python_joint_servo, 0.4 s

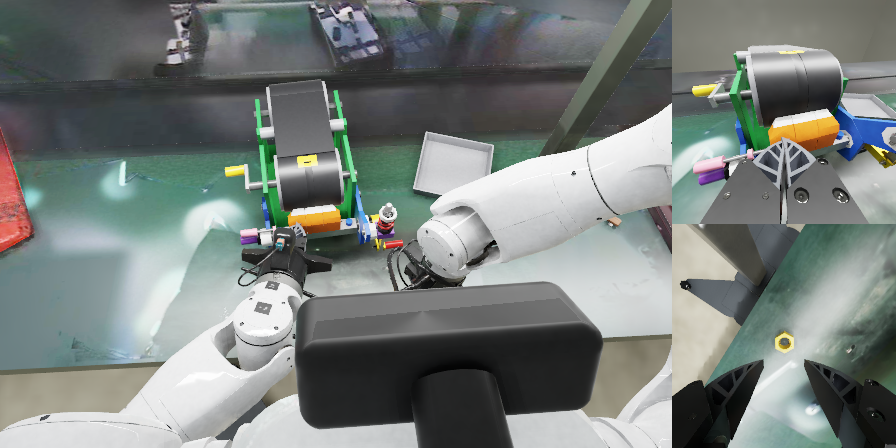R joints 8 -61 -55 -106 26 25 32, 321 -147 59, 0 0 -100, 81 59 0, 52. L joints 94 -54 -45 -113 -37 13 40, 431 95 135, 89 -15 -42, -17 -98 -1, 0. Camera 11 48 872, 50 -3 -87, -5 -100 0
right.servo_j([0.138, -1.072, -0.964, -1.846, 0.453, 0.436, 0.559])
right.gripper.move(0.052)
left.servo_j([1.636, -0.943, -0.787, -1.977, -0.649, 0.225, 0.703])
left.gripper.move(0.000)

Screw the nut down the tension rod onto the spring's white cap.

right.servo_j([0.134, -1.076, -0.959, -1.848, 0.452, 0.438, 0.558])
